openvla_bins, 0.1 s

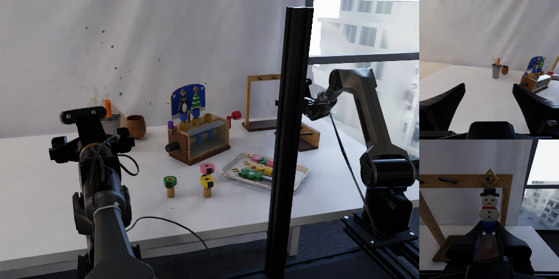R 308 -162 1390, -24 -29 93, 97 -7 23, 24. L -261 -4 781, -37 -26 89, 93 -16 33, 100. Camera 528, 0 -92 -40

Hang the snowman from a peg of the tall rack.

128 128 131 128 128 128 34 128 128 128 128 128 128 255
